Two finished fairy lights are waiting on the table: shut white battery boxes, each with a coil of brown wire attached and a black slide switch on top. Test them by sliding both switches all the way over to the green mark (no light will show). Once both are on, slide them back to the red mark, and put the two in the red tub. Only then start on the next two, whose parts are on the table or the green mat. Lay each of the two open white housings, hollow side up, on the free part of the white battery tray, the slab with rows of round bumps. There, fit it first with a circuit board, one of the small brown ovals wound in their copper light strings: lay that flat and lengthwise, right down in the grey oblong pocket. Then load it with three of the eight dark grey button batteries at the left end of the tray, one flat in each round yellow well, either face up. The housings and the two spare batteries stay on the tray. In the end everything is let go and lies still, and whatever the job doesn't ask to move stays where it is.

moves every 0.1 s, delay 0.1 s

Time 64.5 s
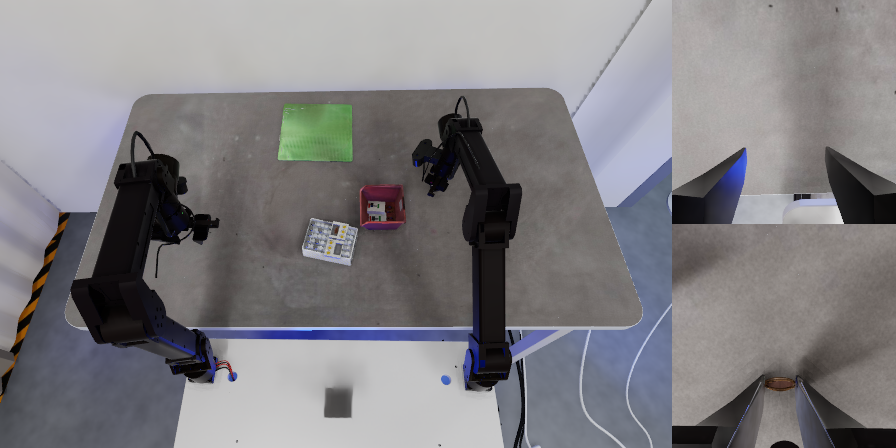C561 R561742414489599506552500586020 L409707355500600500600500498051

R500500500500500500495
R500500500500500500495
R499495499500500500505
R498490499
R489477491500499500500
R480467484500497500500
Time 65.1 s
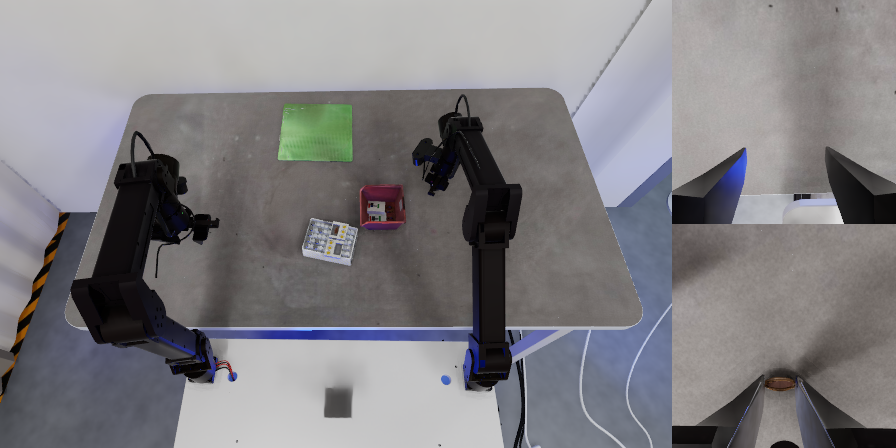C561 R561740413489599506551500586020 L409707355500600500600500498051

R466457474500495500500
R458454467500494500500
R450468459499494500500
R446482455500494500500
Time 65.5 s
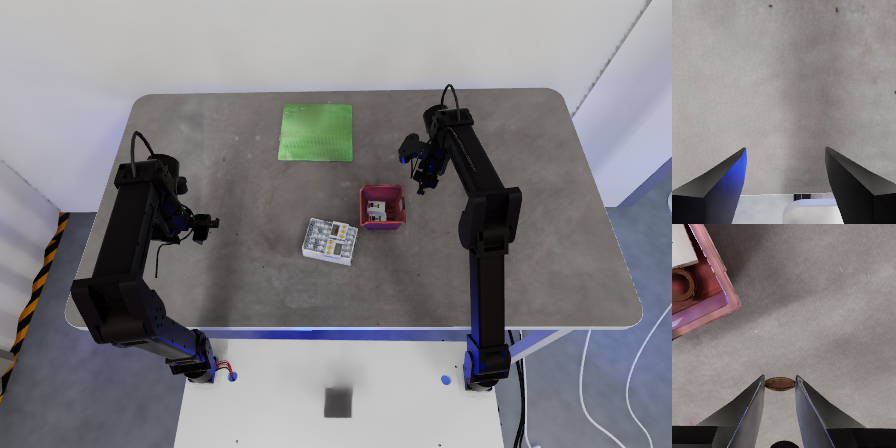C561 R547725404488599506544500590020 L409707355500600500600500498051

R445494455500494499500
R445496458501495500500
R445497458502495500500
R445497458502495500500
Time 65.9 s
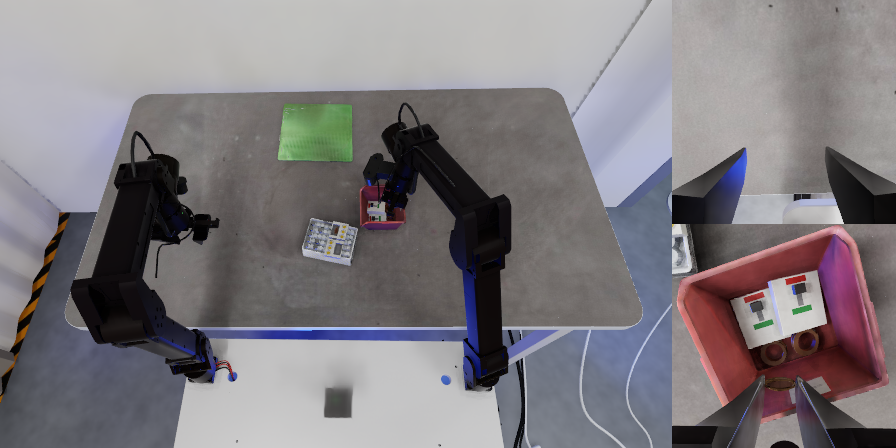C561 R526723387488599502535502594020 L409707355500600500600500498051

R444499458502495500500
R445501458502496500500
R452506463501497500500
R459509469501497501500
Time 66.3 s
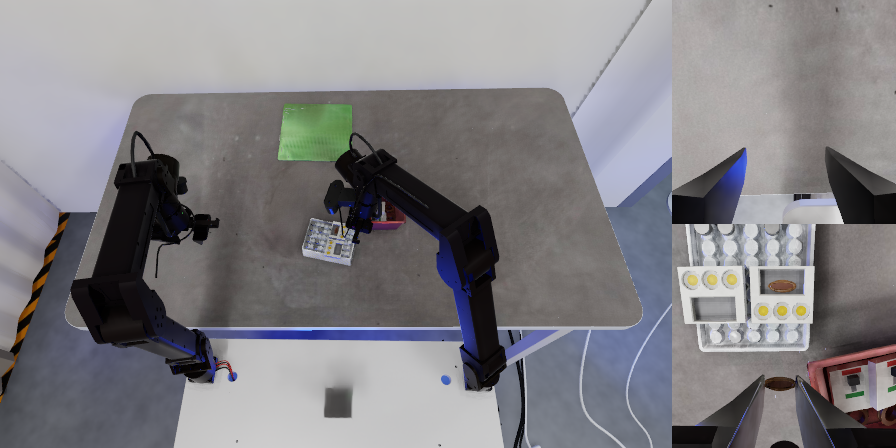C561 R504724371488599502526501597020 L409707355500600500600500498051

R472509480
R482509487501500500500
R491504495
R497501499
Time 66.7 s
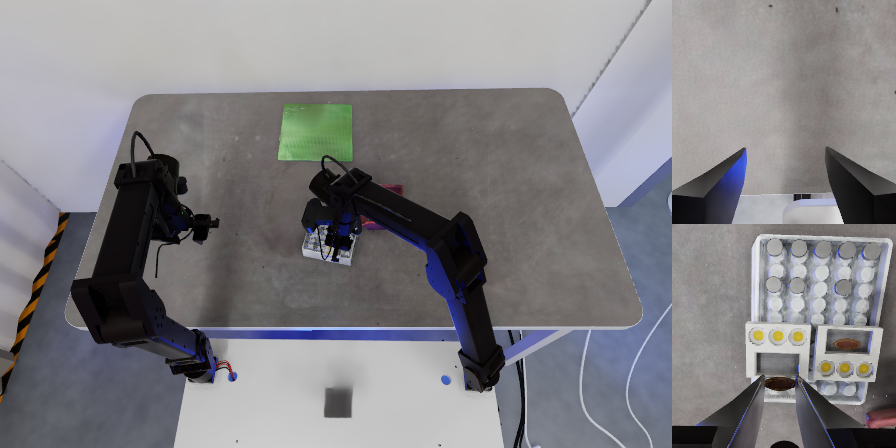C561 R493727363488599502522501597020 L409707355500600500600500498051

hold
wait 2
R500507502
R500515502502502500500
R500517502
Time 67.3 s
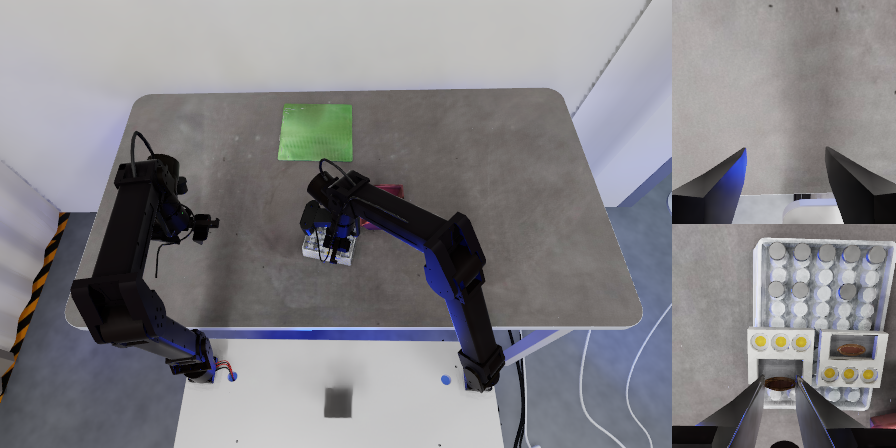C561 R493729363488599502523501597020 L409707355500600500600500498051

R499514502
R499509501
R499507501
R500503500500500500514
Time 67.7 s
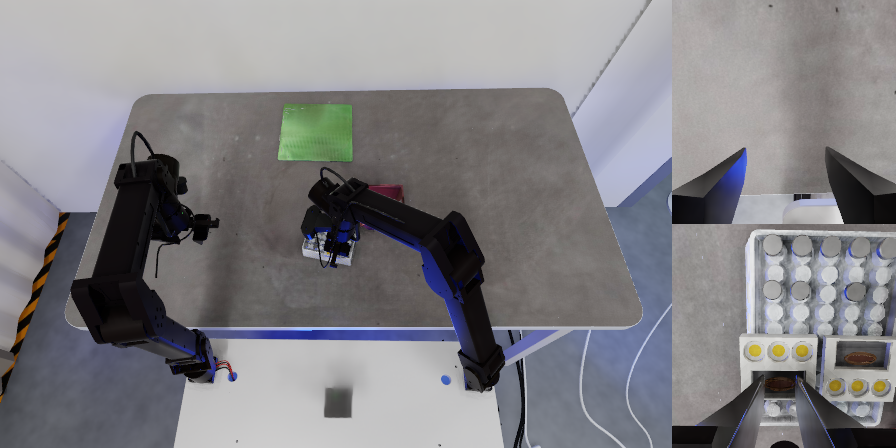C561 R493734364488599503524500597020 L409707355500600500600500498051

R500500500
hold
R500500500500500500495
R500500500500500500495
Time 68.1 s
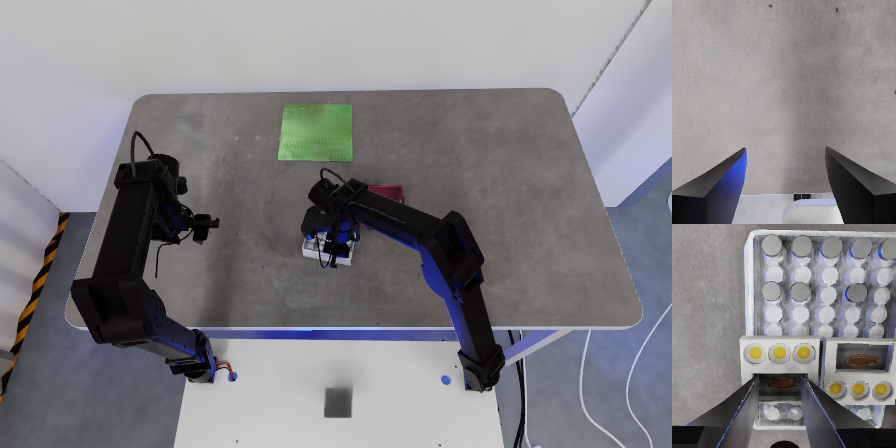C561 R493734364488599504524500597027 L409707355500600500600500498051

hold
hold
hold
R500495500
R500500500
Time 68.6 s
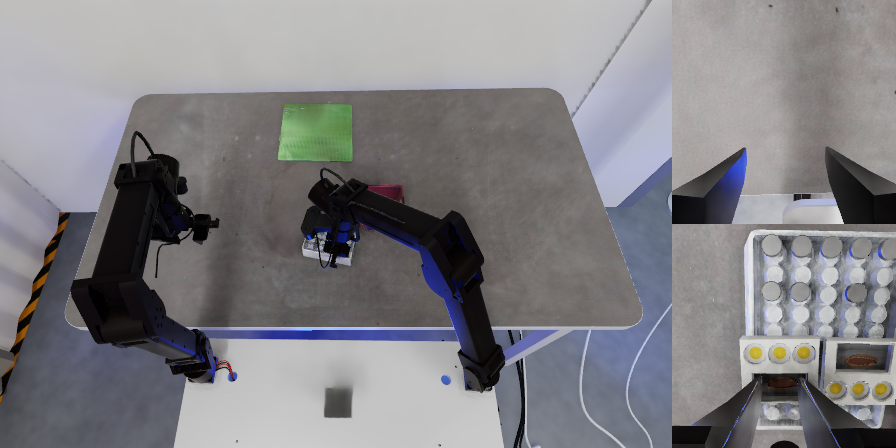C561 R493734364488599503524500597024 L409707355500600500600500498051

R500500500
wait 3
R500496500
R500492500
R505484499500501500500
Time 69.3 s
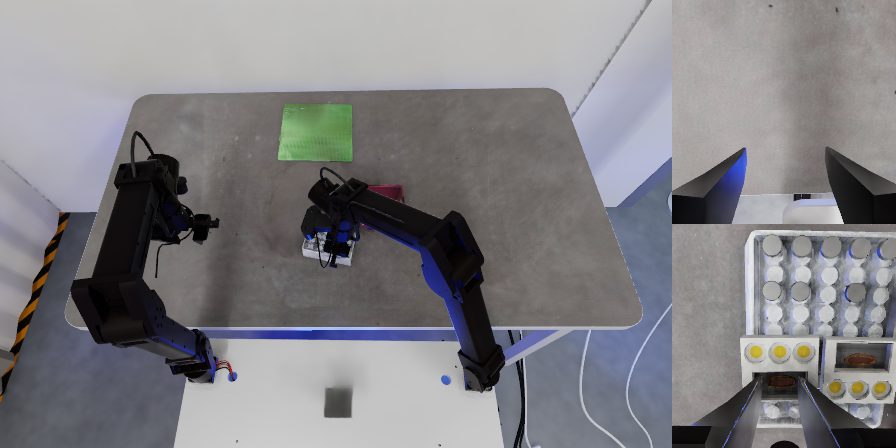C561 R493733364488599503524500597024 L409707355500600500600500498051

R509478499500502500500
R530475497499511500500 L507497502500500500469
R548477494497520499500 L514493505500501500470
R562480493496528498500 L533501512500502500481
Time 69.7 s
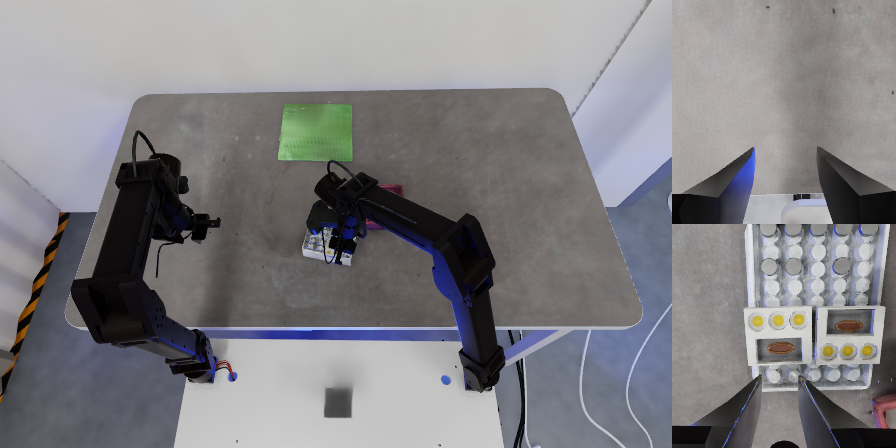C561 R500726362488599504532500595024 L411706355500600501600500497032

R564483491495530498500 L547511516499503500500
R565485490496531497500 L557518520499503500500
R565485490496531497500 L558519522500502500500
R566485490497531497500 L558520523501502501500
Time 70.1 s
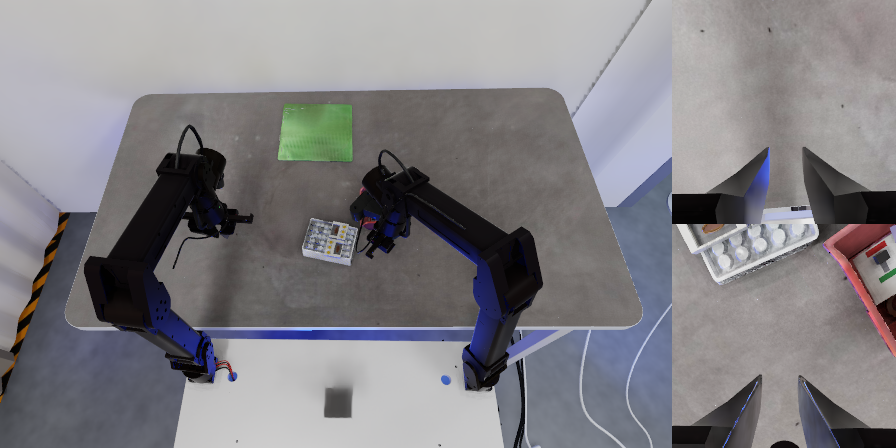C561 R524720359492600502565504576024 L429710360500600499600500490021

R566484490497531497500 L558521523501503501500
R566484490497531497500 L558521524501503501500
R566485489497531497500 L558521524501503501500
R565486488498530496500 L557521523501503501500
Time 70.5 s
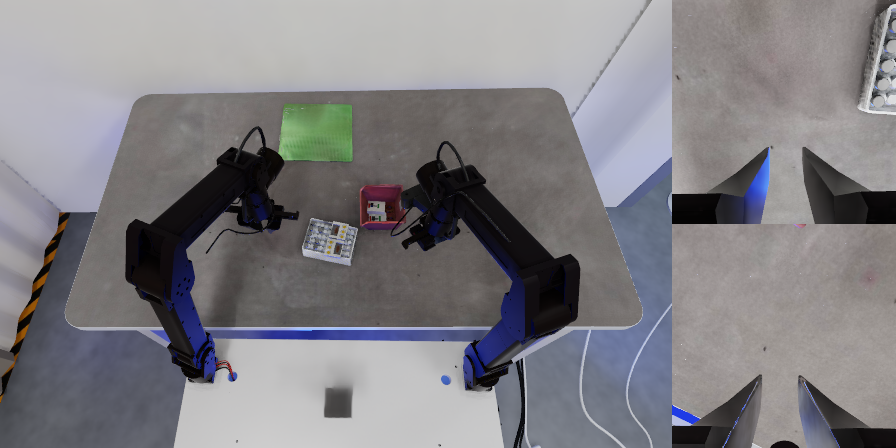C561 R548714355495600501589504545024 L453718368500600499599500484021

R564486488498529496500 L556521522500503501500
R556487490498525497500 L548519519500503501500
R549488491498522497500 L541517516500502501500
R534490494499514498500 L528512511
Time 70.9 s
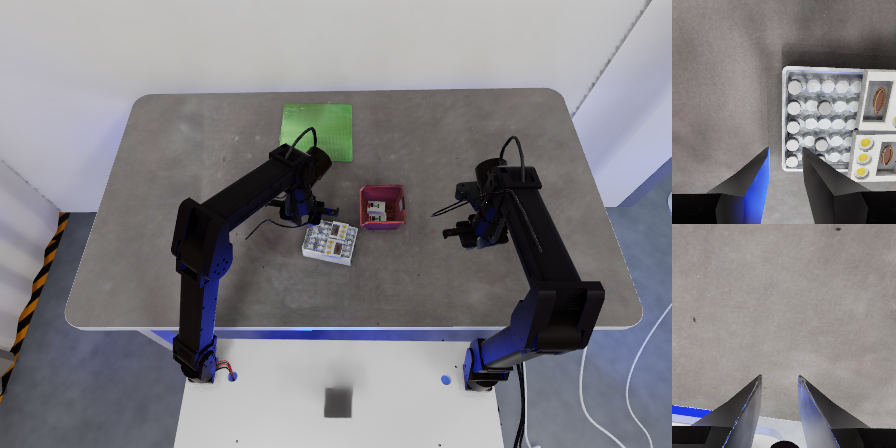C561 R571710351499600499600501510024 L474725375501600500598499479021

R523492495500509498500 L519509507500501501500
R511495497501503499500 L507506503
R505496498 L501504501
R502497499 L499503501
